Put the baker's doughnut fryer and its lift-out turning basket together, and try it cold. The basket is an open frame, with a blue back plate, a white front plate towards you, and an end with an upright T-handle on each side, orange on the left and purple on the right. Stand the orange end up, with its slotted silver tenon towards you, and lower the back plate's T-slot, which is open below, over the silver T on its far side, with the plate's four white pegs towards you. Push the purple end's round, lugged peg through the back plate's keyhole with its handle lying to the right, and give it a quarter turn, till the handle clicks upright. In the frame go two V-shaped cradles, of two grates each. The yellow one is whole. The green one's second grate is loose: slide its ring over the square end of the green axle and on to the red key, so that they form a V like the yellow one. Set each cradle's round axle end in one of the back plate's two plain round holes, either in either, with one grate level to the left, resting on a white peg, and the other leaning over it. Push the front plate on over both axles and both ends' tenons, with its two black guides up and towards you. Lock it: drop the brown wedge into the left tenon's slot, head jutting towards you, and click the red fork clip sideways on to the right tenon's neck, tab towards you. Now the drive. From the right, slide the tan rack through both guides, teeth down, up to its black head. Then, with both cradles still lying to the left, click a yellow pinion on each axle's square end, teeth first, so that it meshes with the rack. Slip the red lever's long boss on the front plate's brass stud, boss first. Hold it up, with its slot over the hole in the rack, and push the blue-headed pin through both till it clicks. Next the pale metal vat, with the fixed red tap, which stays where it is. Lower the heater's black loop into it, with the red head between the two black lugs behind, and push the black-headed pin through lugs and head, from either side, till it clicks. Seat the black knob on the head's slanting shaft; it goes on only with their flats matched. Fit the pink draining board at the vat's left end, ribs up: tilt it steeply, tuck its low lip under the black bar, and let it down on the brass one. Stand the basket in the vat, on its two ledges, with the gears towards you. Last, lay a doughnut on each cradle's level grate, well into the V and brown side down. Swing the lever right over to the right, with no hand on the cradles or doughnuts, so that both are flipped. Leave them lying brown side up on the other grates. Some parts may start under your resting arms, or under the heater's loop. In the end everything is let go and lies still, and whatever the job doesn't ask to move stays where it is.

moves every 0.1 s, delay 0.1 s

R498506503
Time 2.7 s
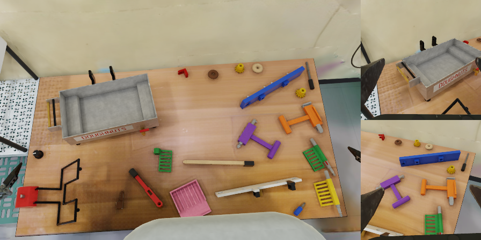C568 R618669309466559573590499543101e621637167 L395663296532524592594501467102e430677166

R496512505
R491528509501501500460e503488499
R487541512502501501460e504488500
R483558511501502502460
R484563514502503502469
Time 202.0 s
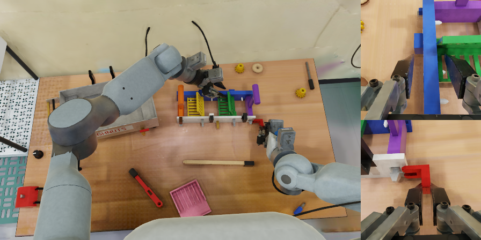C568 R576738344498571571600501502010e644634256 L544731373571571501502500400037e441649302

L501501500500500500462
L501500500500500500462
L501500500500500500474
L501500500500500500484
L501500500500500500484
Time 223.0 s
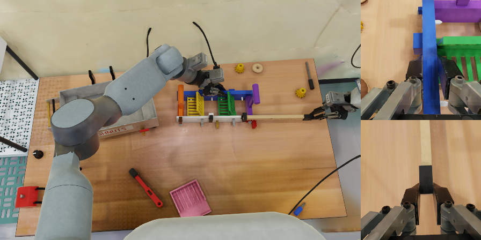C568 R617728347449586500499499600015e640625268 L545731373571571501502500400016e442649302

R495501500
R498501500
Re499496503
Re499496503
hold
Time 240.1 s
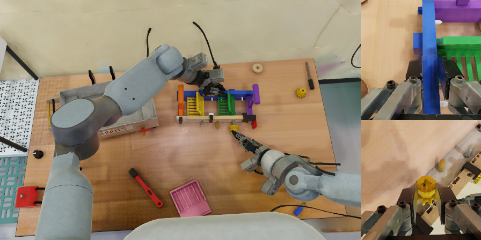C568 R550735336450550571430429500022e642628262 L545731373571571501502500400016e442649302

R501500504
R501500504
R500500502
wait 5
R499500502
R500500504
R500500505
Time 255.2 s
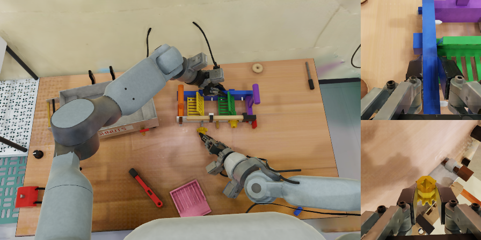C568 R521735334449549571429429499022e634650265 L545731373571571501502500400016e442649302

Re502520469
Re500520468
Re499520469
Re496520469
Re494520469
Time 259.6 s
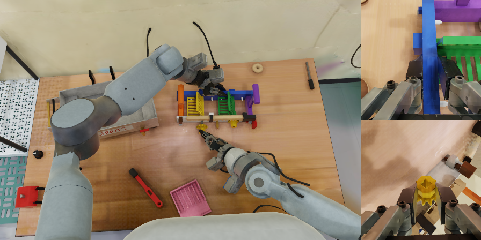C568 R521735337448551569430429500022e631670237 L545731373571571502502500400016e442649302

R501499509
R502499510
R501499506
R501499506
R501499506
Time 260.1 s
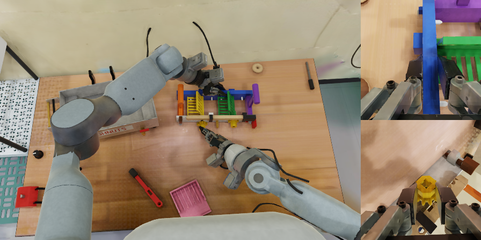C568 R521735340449550569430429500022e630670238 L545731374570571502502500400016e442649302

R501499506
R501499506
R501499506
R501499505
R501499506
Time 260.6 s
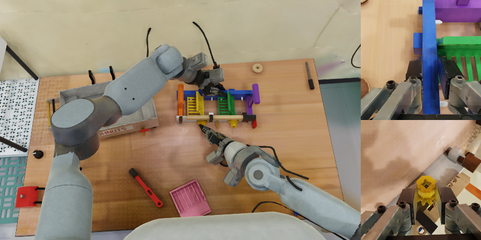C568 R521735342449551569430429500022e630671239 L545731373570571502502500400016e442649302

R501499506
R501499504
R501499503
R501499503
R501499503
R501499503
R501499503
R501499503
R501499503
R501499503
R501499503
R501499503
R501499503
R501499503
R500499502
R500500501
R500499501500500501522
R500499501500500500522
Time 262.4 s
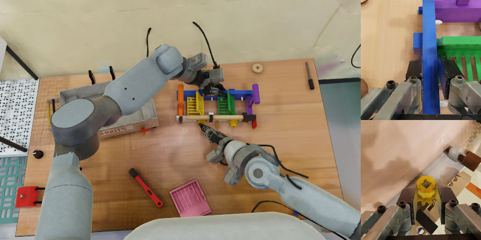C568 R521735343448550569430428500023e630671239 L545731373570571502502500400016e442649302

R501499501500500500519
R500500500500500500507
hold
hold
hold
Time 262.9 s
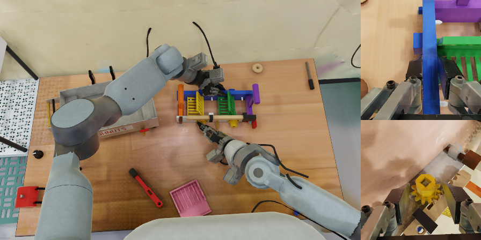C568 R521735344448550569430428500043e630670239 L545731373571571501502500400016e442649302

R503497495
R506494490
R512488483
R515483477
R524477488496502498494
R530472501492504497494
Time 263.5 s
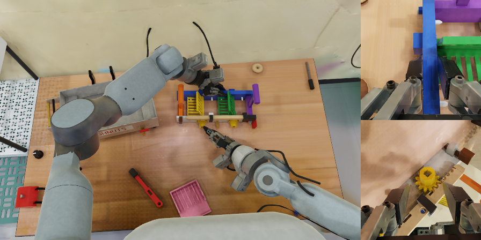C568 R527730337450552569430429502042e636662236 L545731373571571501502500400016e442649302

R541466501487508494495
R550468490482511491500
R548471479479512489500
R545476474477513489500
R541481469477513489500
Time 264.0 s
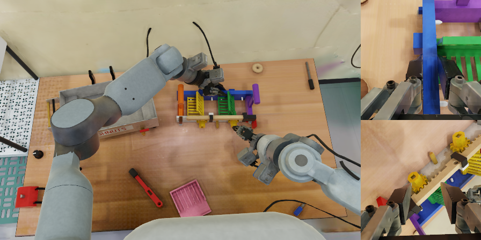C568 R552719331473580554424448539037e644645238 L545731373571571501502500400016e442649302

R541485468477513488500
R541491462477513489500
R540493460478514490500
R542499455481512490500
R539502454485509492500e511460491
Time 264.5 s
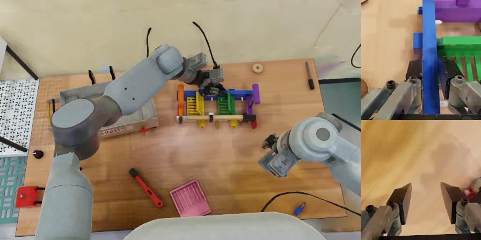C568 R574715310501599517430488571037e645638242 L545731373571571501502500400016e442649302

R537508449491505496500e515426475
R535511447497502498500
R533516439
R528519437
R522520442
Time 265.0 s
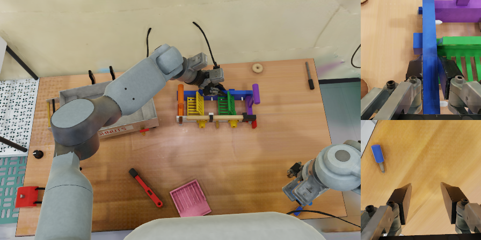C568 R592720286506599508435498576037e649603231 L545731373571571501502500400016e442649302

R517519449
R510514464
R506509476
R503505489
R501502495
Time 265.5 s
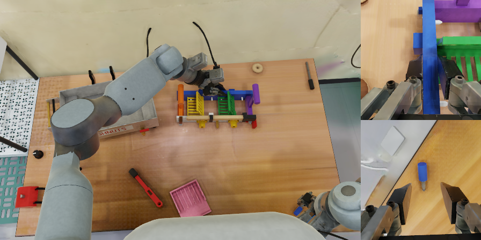C568 R599727268507600506435500576037e645586230 L545731373571571501502500400016e442649302

hold
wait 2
R501505499
R501510499500499500500
R502518499
R503523500
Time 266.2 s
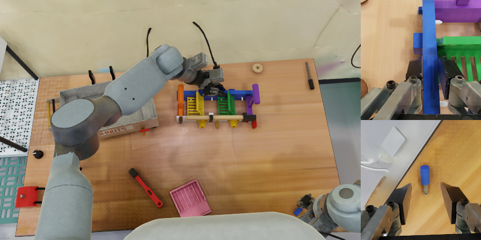C568 R599730268507600506434500575037e645588231 L545731373571571501502500400016e442649302

R502522500
R503519500
R503515500
R503512500
R502508500
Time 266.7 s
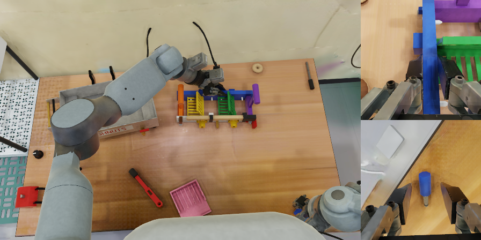C568 R599739268507600506434500575037e648598233 L545731373571571501502500400016e442649302

R502505499
R501503499500499500462
R501502499500499500462
R500501499500500500475
R500501499500500500486
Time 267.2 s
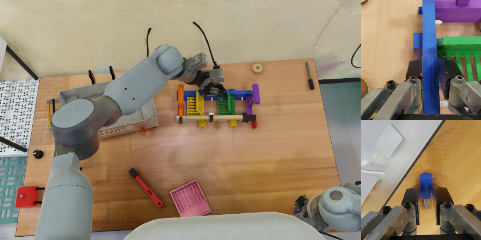C568 R600741268507600507434500575014e648600233 L545731373571571501502500400016e442649302

R500501499500500500486
R500501499500500500486
L500500500500500500523
L499500500500500500523
L499500501501500500519
L499499502501500500505
L498499503
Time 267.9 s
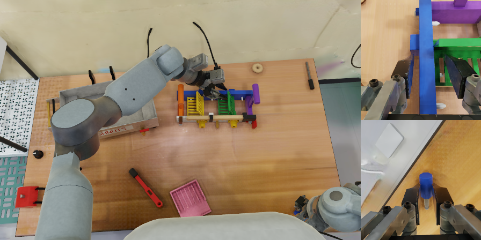C568 R600741268507600507434500575014e648600233 L545731372571571501502500400037e442649302

L497500504
L497500504
L497500504
L497500503
L497500503
L498500503
L498500503
L498500503
L498500503
L498500503
L493495503
L489491503
L481482503
L478475502
L477467499502502499496
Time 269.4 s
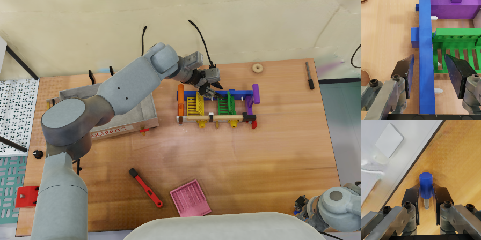C568 R600741268507600507434500575014e648600233 L540728372570571501502500400037e436647301

L478463494503504498500
L472459484505509498500
L466456477507512498500
L460460471507514498500e453488481
L458466465507515498500e456493477
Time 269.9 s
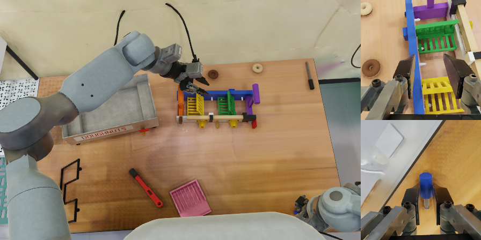C568 R600741268507600507434500575014e648600233 L523710365571570496488507401034e417639296

L457474462506515498500
L456481459505516499500
L456487458505515500500
L454492457504515501500
L455500454503515501500
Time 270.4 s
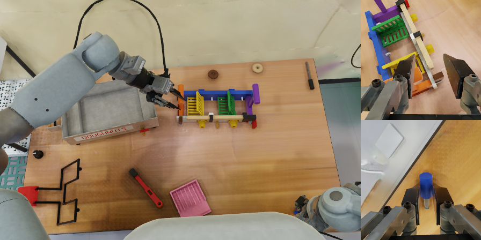C568 R600741268507600507434500575014e648600233 L500701344569570483461516409034e398635283

L457504455502515501500
L458511452500514501500
L460516453498513501500
L462524452496512501500
L465528454495511502500
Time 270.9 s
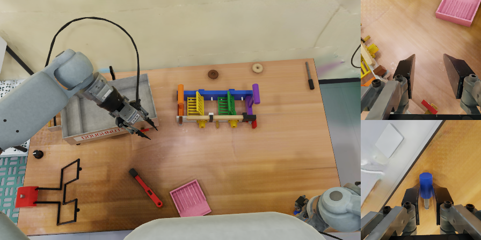C568 R600741268507600507434500575014e648600233 L479705319562571466439516422034e387633270

L469535454493510502500
L474539456491509502500
L480541464491506503500
L487539473492504503500e507505508
L494528483494502502500e507500511
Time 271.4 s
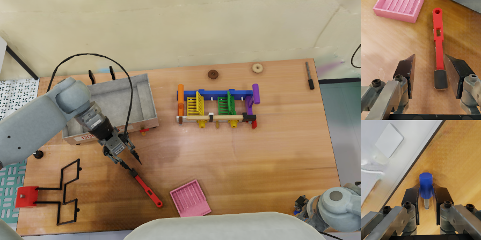C568 R600741268507600507434500575014e648600233 L467724297553567447427504432034e385637266

L495518491496501503500
L497507499
hold
hold
hold
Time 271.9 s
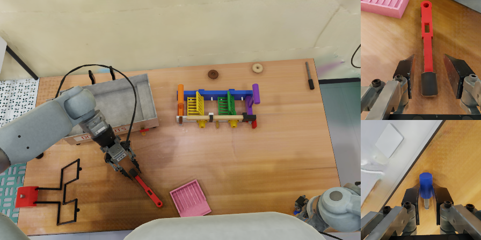C568 R600741268507600507434500575014e648600233 L465730294550565443426499433034e387638269

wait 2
L502503498
L505506495
L509511489
L513515484
L513514484e503498504
L511511486e503496505
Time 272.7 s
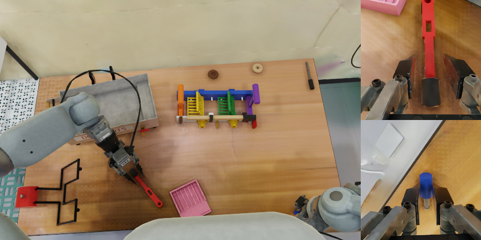C568 R600741268507600507434500575014e648600233 L469736290550566444426499433034e387639269

L507507490
L507506492
L506504494
L504502495
L502501498500500499466
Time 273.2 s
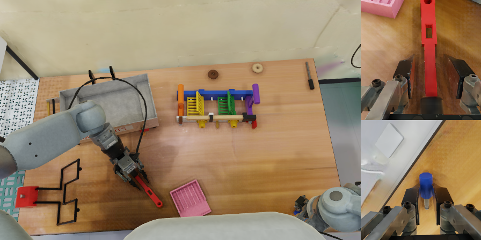C568 R600741268507600507434500575014e648600233 L472739287550566444426499433034e388639270

L502500498500500499466
L501500498500500500477e501494504
L501500499500500500489e501494504
L500500499500500500489
L501500499500500500489
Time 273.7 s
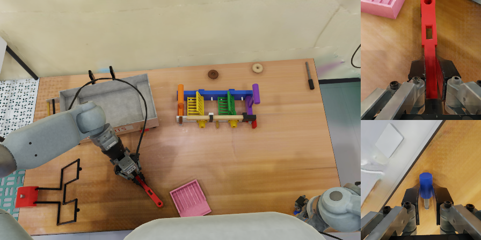C568 R600741268507600507434500575014e648599233 L472739286551565444426499432012e388637271

hold
R500493499 L501493499
R500486499 L500486499
R497480510503497502490 L498474497503504500490
R493478521506494504490 L496466494506507502490
R482485538511489508490 L492458490514513505490
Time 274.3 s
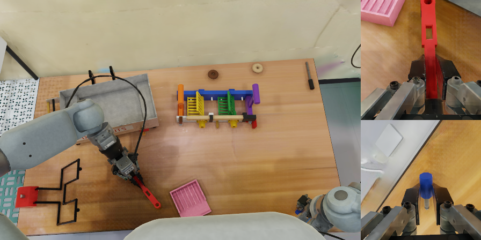C568 R599735271504599510431495572014e647595232 L470731285546569444424499436012e385632267

R470492551515484512490 L487453486521519507490
R461496553515483515490 L488449488525520507490
R456497550514483517490 L490450491527519507490
R451498547514483519490 L498454504529517506490
R451498544513484519490 L507458515530515505490
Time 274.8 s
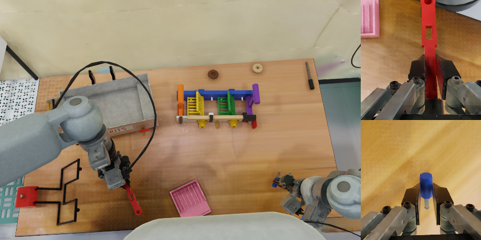C568 R578733293472591529420461546014e648599232 L462712282520592466408506460012e378620258

R449498540511485519490 L521472531530514505490
R448498540511486520490 L532484541530515506490e518485537
R446498538510487521490 L544496542527513504490e528489551
R446498536509487521490 L548503541525511502490
R453495533508489518490 L550510537522508500490
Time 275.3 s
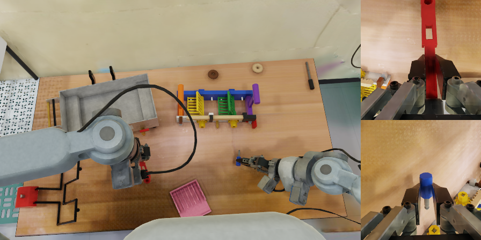C568 R547731310432567530434426514015e649624236 L475702304507598517401509486012e384614268

R460494530506491516490 L552514533520505497490
R474493522505494510490 L553517530517502494490
R486494517503497506490 L554519529516499492490
R495495509502499503490 L554522528516498490490
R500497505 L555524524514498489490
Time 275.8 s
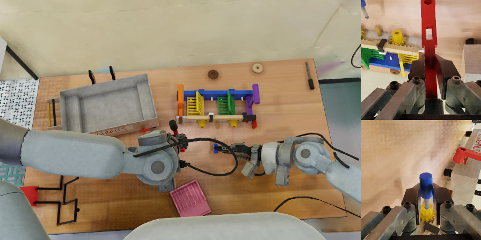C568 R531729319416548524451413500015e644645241 L502708324516584552402521495012e403623290

R502498502 L548525518512497491490
R502499502 L543523516511497493490
R501499502 L533521510508498495490e526546501
R501499502 L526518508506498496490e517549493
R501499502 L518515503503498497490
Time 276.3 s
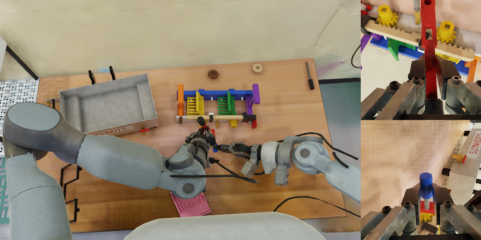C568 R530728319415547525451413500015e644645242 L524718334524567570406535498012e421640298

R501499502 L515510502503499498490
R501499502e501496504 L507504502e503519493
R501499502e501496504 L501504499e497515492
hold
hold
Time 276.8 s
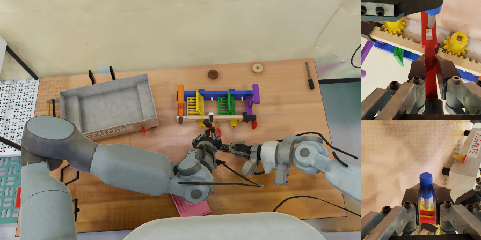C568 R530728319415547525451413499015e644645242 L529722335525564572407537499012e424651295

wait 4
R501500502 L500499500
R501500503 L500498500499500500490
R500500505 L500499502e494513491
R498499506 L501498505e494517489
R498499507 L500501505
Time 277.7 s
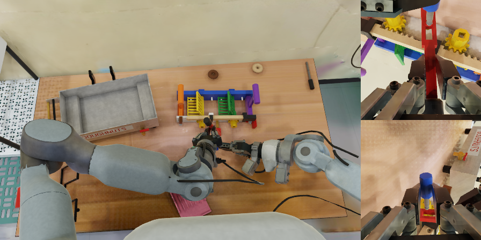C568 R531728321416547525451413500015e644645243 L529721336525565572407537499012e423653294

R499499508 L500499507
R500499508 L500500508
R500499508 L500500509e497509493
R499500506 L499499509e497511492
R499500504e500498507 L499501507
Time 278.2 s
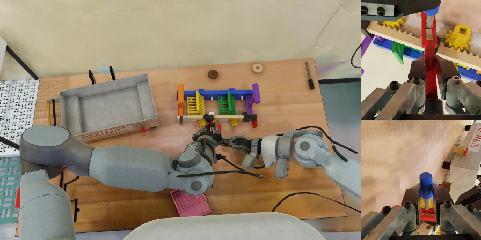C568 R531728325416547525451413500015e643646244 L529721339525565572407537499012e422656291

R499500503e500497507 L500500507
R500500503 L499500507
R500500503 L499500506
R499500503 L499500506
L499500504e499505497
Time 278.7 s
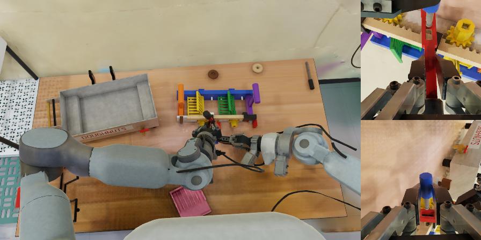C568 R531728327416547525451413499015e643646246 L529721342525565572407538498012e421657290

R499500502 L499500504e499506496
R499500503 L499501504
R499500503 L499501506
R499500503 L499501506
R499500503e500497506 L499500504
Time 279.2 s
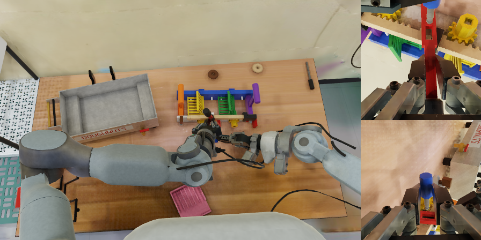C568 R531728328416547525451413500015e642647247 L529721344525565572407538498012e421659290

R499499504e500497507
R500500504
R500501504
R499501503
R498500503
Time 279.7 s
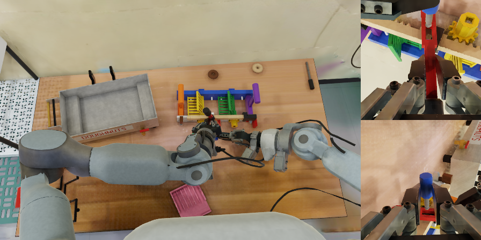C568 R531728330416547525451413499015e642646249 L529721344525565572407538498012e421659290

R499500502
hold
hold
R498500499
R498500499
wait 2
R499500502500499499490
R501500504500498499490
R501499507
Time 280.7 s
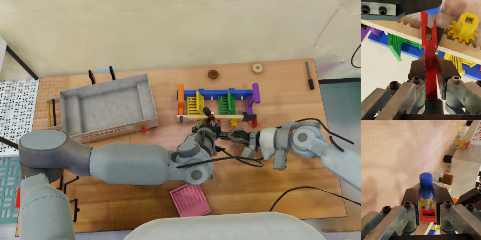C568 R531728331416548524450413499015e642647250 L529721345525565572407537498012e421658290

R501500508
R500499508
R501500508
R501500506e500495507
R500500505e500494507
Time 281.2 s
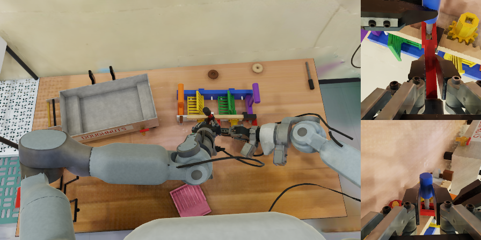C568 R531728334416548524450413499015e641648252 L529721345525565572407537498012e421658290

R501500504
R501500505
R500500503
R500500503
R500500504
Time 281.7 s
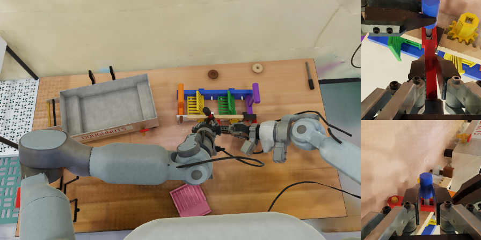C568 R531728336416548524450413499015e640647254 L529721345525565572407537498012e421658290

R500499506
R500499504e500495506
R501500505e500494507
R501500505
R501500505
